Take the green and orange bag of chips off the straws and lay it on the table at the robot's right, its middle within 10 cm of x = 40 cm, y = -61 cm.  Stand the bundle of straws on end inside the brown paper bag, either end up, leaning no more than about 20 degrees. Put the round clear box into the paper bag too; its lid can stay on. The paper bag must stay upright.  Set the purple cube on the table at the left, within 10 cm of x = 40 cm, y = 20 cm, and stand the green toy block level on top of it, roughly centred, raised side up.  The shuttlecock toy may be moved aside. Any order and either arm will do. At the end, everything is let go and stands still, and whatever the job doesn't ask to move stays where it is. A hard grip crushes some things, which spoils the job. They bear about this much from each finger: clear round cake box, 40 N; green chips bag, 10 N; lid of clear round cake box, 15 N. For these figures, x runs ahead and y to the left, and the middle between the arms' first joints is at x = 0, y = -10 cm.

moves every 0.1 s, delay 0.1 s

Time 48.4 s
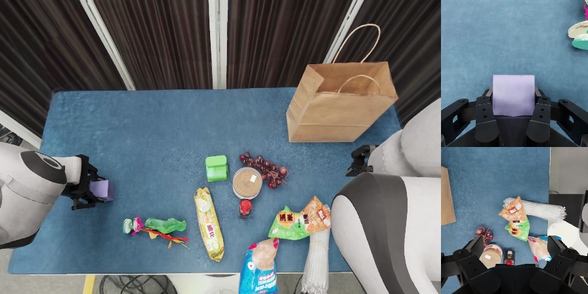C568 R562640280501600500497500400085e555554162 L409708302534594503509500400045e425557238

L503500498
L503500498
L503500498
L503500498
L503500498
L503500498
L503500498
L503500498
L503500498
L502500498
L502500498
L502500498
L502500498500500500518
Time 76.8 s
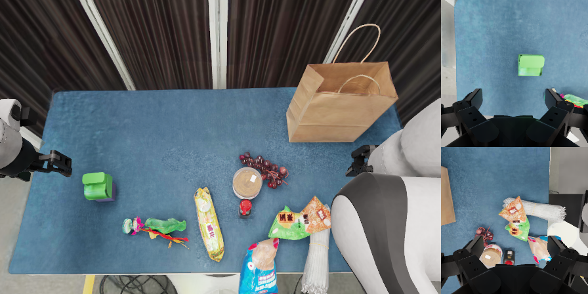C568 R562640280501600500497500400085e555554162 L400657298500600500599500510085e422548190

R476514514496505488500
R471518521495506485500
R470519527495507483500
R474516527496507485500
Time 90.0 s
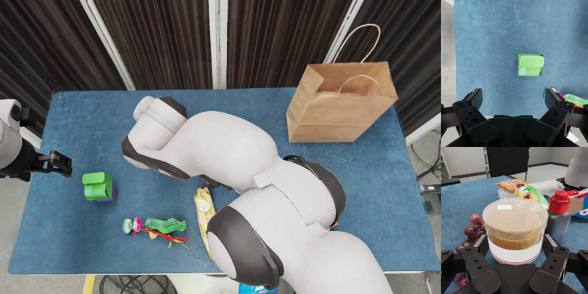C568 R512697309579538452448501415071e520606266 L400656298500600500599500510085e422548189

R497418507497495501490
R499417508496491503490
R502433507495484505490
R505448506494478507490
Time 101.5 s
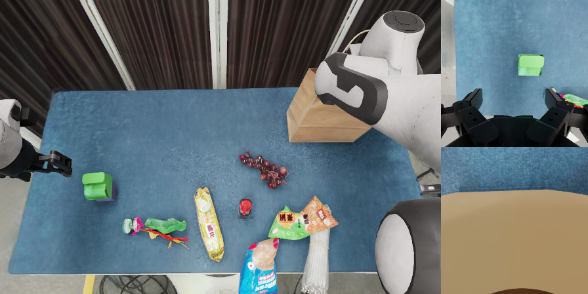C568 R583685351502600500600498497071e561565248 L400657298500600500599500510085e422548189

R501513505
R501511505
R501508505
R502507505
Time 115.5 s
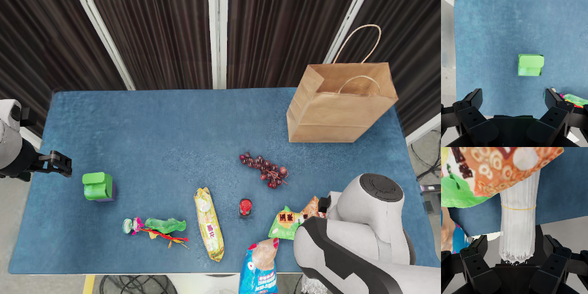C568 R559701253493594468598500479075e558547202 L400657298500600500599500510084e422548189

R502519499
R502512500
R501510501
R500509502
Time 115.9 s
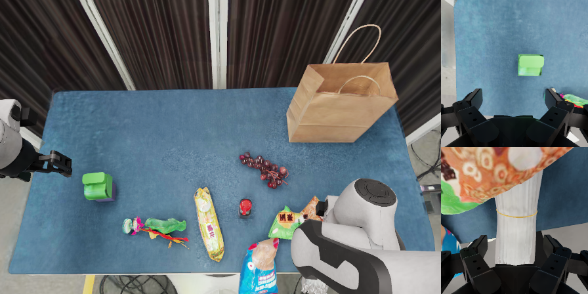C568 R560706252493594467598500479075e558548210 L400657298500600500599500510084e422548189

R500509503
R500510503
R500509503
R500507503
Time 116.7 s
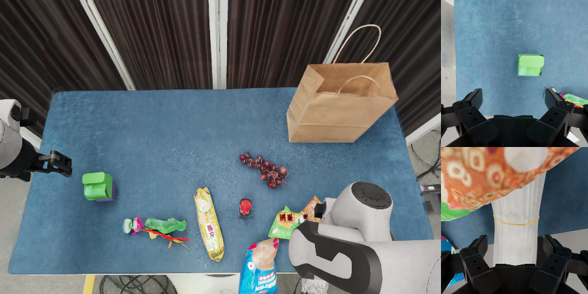C568 R560709251493594467598500479075e558549215 L400657298500600500599500510084e422548189

R500500503500499500460
R500500502499499500460
R500500501499500500460
R500500500499500500460
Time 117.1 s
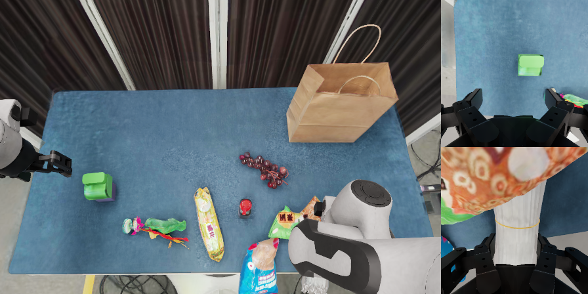C568 R560709253493594467598500480049e558549216 L400657298500600500599500510084e422548189

R500500499499500500460
R500500499499500500460
R500500499499500500460
hold
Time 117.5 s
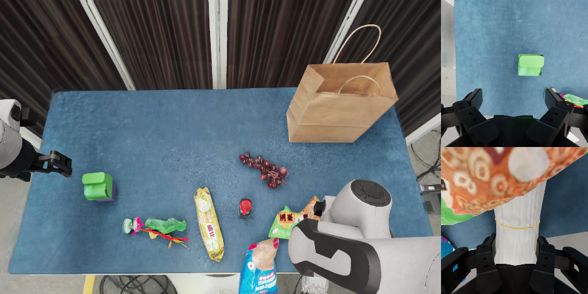C568 R560709253493594467598500480047e558549216 L400657298500600500599500510084e422548189

hold
hold
hold
hold
hold
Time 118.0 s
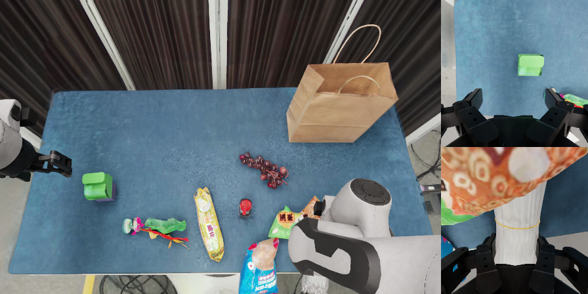C568 R560709253493594466598500480047e558549216 L400657298500600500599500510084e422548189

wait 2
R505500501500502500490
R510499503500503500490
R515499504500505500490
R520498505500507500490
R524498506501508500490
R526497507501508500490
R527497506501508500490
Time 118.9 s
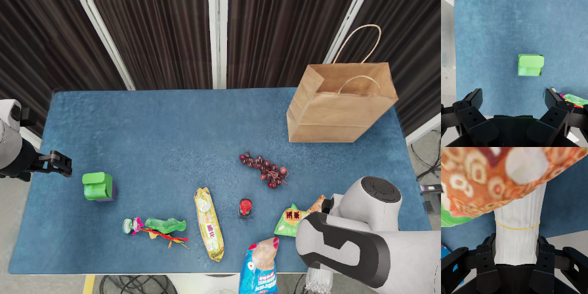C568 R564710254491594466596500473047e559550217 L400657298500600500599500510084e422548189

R527497506501508500490
R528497507501508500490
R528497508501509500490
R529497511501510499490
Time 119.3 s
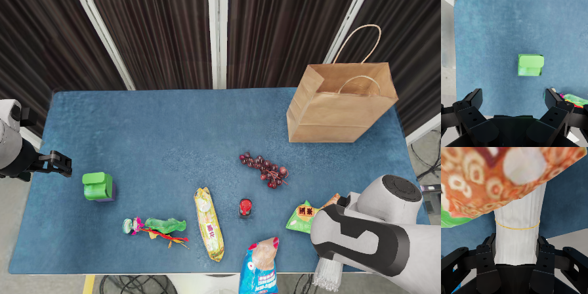C568 R571709255487594467593500465047e562550219 L400657298500600500599500510084e422548189

R530497513500511500490
R531497515500511500490
R531497516501512500490
R530497517501513500490
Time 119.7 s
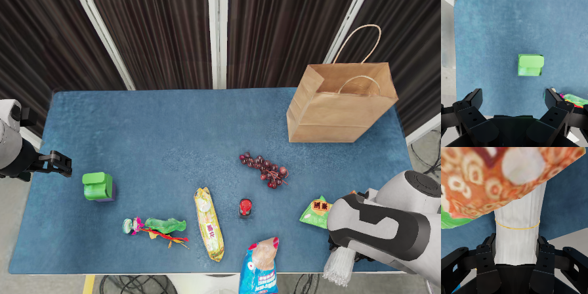C568 R579709258485594469589500455047e564551221 L400657298500600500599500510084e422548189

R529497517501513500490
R529497517501513500490
R529497518501513500490
R529497517501513501490
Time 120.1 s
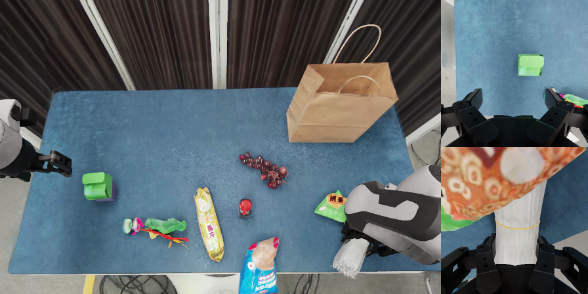C568 R587709262481594471583499445047e567552224 L400657298500600500599500510084e422548189

R529497517500513501490
R521497513500510500490
R519498512501509500490
R517497512501509500490
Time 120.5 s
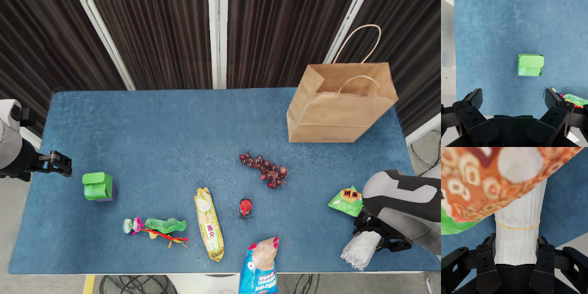C568 R595709266478594473577499436047e569554228 L400657298500600500599500510084e422548189

R516497511501509500490
R515497510501508500490
R513497508501506500490
R512498506501505500490
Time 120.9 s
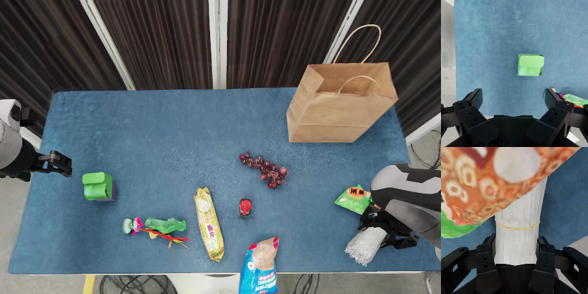C568 R598709268476594474573500432047e571555229 L400657298500600500599500510084e422548189

R512499505501505500490
R513500505501505500490
R514500505501504500490
R513501504501504499490
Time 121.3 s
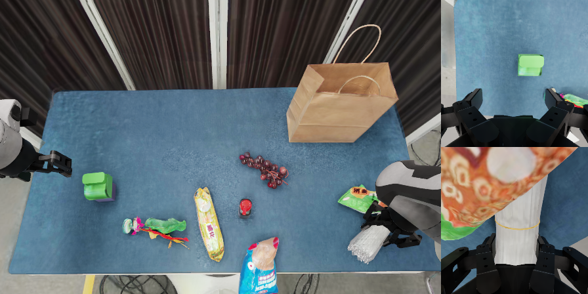C568 R600710270475594475571500430047e572556230 L400657298500600500599500510084e422548189

R510501503501503499490
R508501503
R507501502
R506501502
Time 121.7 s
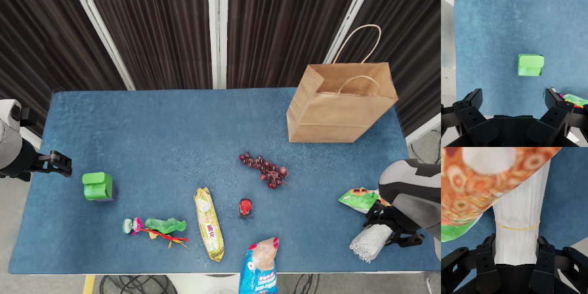C568 R602710270475594475570500429047e572556231 L400657298500600500599500510084e422548189

R506501502
R505501502
R503501501
hold
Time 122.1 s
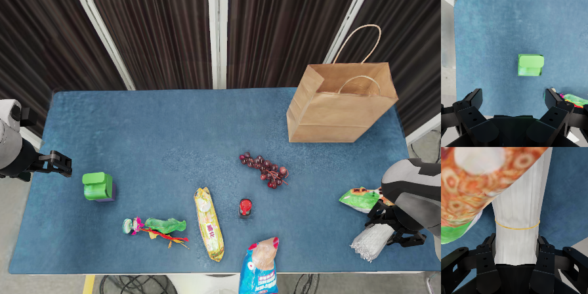C568 R603710270475594476569500427047e573556231 L400657298500600500599500510084e422548189

hold
hold
R512498492500504500490
R522496485500508500490
R529495480500510500490
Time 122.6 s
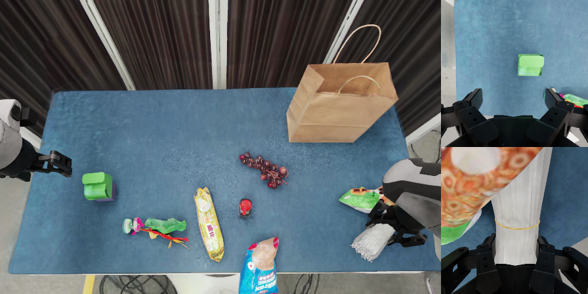C568 R604709270475594477568500426047e573556231 L400657298500600500599500510084e422548189

R529494479500510500490
R522493483500508501490
R514493488501506501490
R508493492501504501490
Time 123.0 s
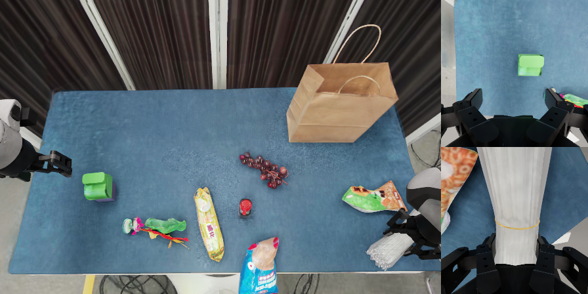C568 R614709264473594479559499419047e576557230 L400657298500600500599500510084e422548189

R504492495501503502490
R503492496
R501492498
R498495499501502502490
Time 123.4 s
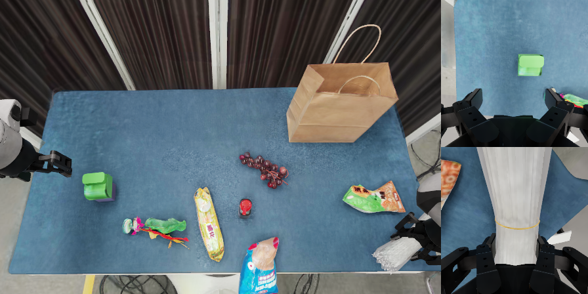C568 R618709261473594481555498416047e577557229 L400657298500600500599500510084e422548189

R496497500501504502490
R495500500501506502490
R495502501500507502490
R496501501500505501490
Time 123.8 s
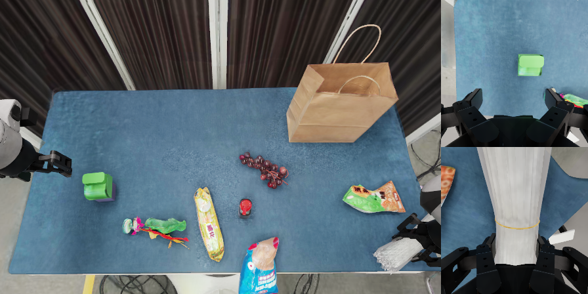C568 R618710261471594482551499414047e578557229 L400657298500600500599500510084e422548189

R495500502500503501490
R495500502
R495500501
R495500501
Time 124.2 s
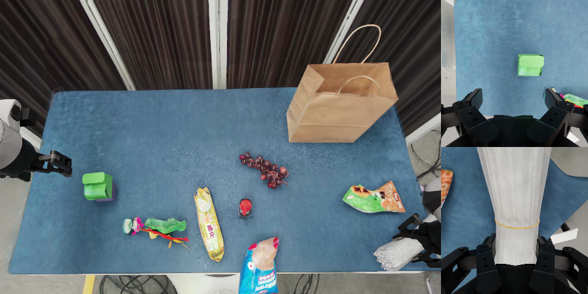C568 R619710261471594484549500413047e578557229 L400657298500600500599500510084e422548189

R495500501
R495500501
R495500501
R495500501
R495500501
R495500501
R495500501
R495500501
R495500501500500501528
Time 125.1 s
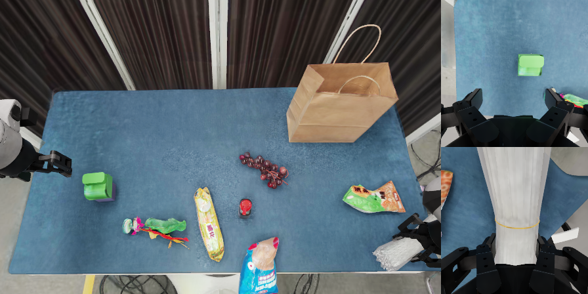C568 R618710261471594484548500412047e578557229 L400657298500600500599500510084e422548189

R495500500500500501528
R495500500500500501528
R497499500500499501519
R499497500500499500510
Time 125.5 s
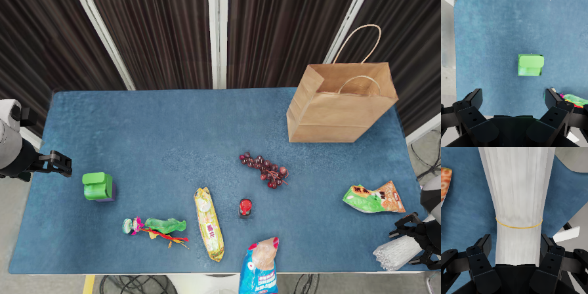C568 R617711261470594483547500412069e578557230 L400657298500600500599500510084e422548189

R501496500
R501496500
R501496500
R501496500
R501496500
R501496500
R501496500
R500497499
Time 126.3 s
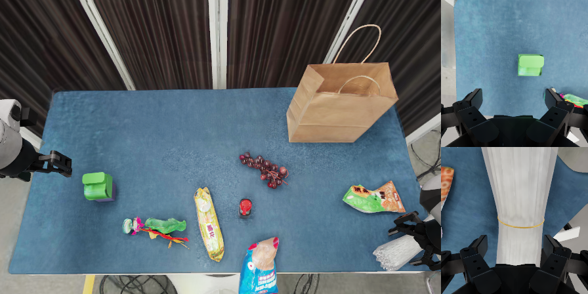C568 R617710261470594484548500412075e578557230 L400657298500600500599500510084e422548189

R510498503497500506500
R520499508493500512500
R533501514490500517500
R544506518489500519500
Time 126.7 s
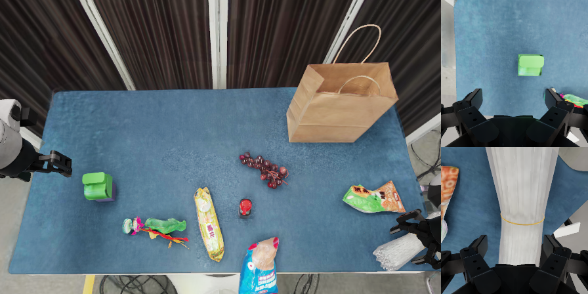C568 R618707263464591481547501412075e580558230 L400657298500600500599500510084e422548189

R548513519488499521500
R548518520488498522500
R545521522488497523500
R540522524490497522500
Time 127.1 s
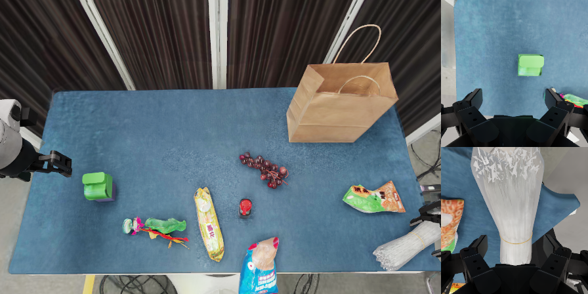C568 R630704266447580472546499411075e589568240 L400657298500600500599500510084e422548189

R532523522493497518500
R527522520494498516500
R522519518496498514500
R520516517497498513500
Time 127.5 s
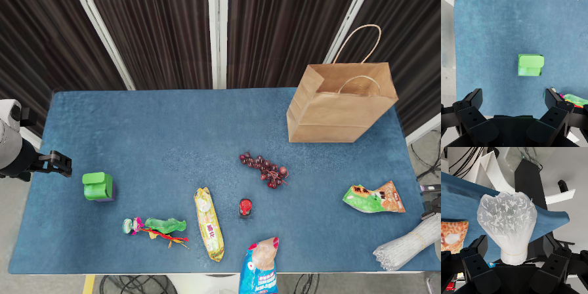C568 R638705270436568464546497412075e601583248 L400657298500600500599500510084e422548189

R518514516498499511500
R515514514499499510500
R511514511500499507500
R509514511501500506500
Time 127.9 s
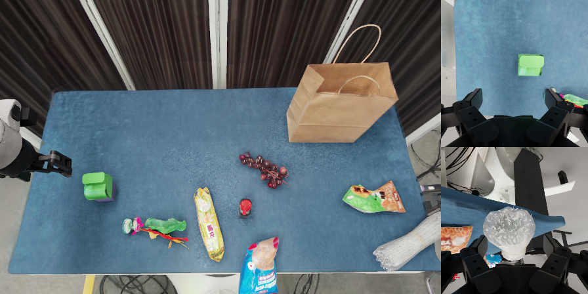C568 R643706273431561461547497412075e606593250 L400657298500600500599500510084e422548189

R508514510501500505500
R509513511501500505500
R509513511501500505500
R506513509501500504500
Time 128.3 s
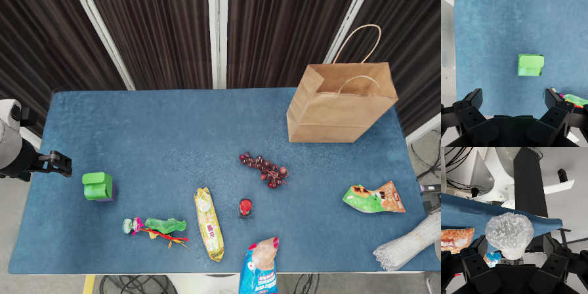C568 R645706274430559460548497412075e609598251 L400657298500600500599500510084e422548189

R504514508502500503500
R501513507502501503500
R500512506502501503500
R499512506502501503460
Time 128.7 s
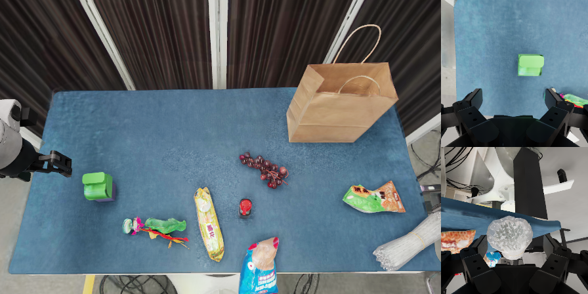C568 R647706275430559460548497412075e610600251 L400657298500600500599500510084e422548189

R499512506502501503460
R499511505501501503460
R500508504501501502460
R500505503501501501460
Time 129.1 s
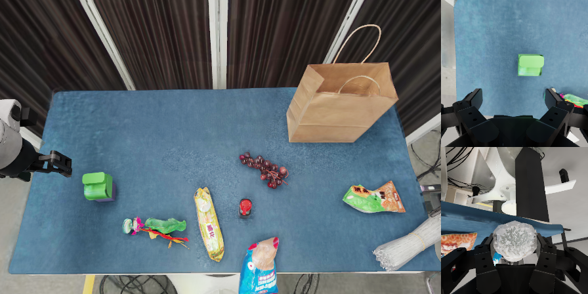C568 R647708276428557460548499412049e611602251 L400657298500600500599500510084e422548189

R500504503501500500460
R500504503501500500460
R500504503501500499460
R500504503
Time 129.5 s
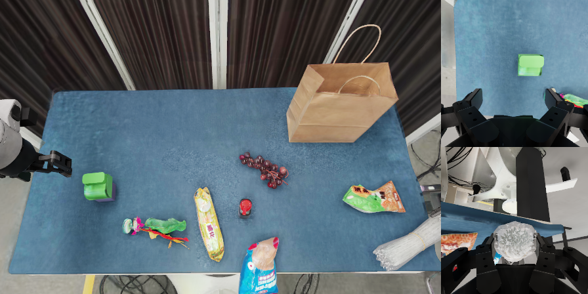C568 R647708276427556460548499412048e612603251 L400657298500600500599500510084e422548189

R500504502
R500504502
R500504502
R500504502
R500504501
R500504501
R500504501
R500503501
R500503501
R500503501
R500503501
R500503501
R500503501
R500503501
R500503501
R500503501
R497481507505498497490
R494459513510495495490
R490437520515493492490
R483417521517491492490
R481426509512493495490
